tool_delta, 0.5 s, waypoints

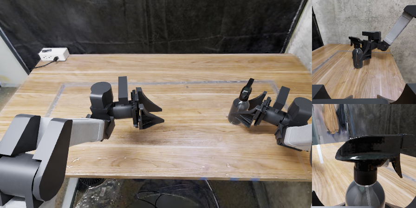R 306 576 498, -82 1 58, 58 1 82, 56. L 3 504 418, 99 3 13, 13 0 -99, 45. Camera 634, -1 73 68, 100 2 0

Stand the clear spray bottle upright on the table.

R501514492494501497460 L500500500500500500501
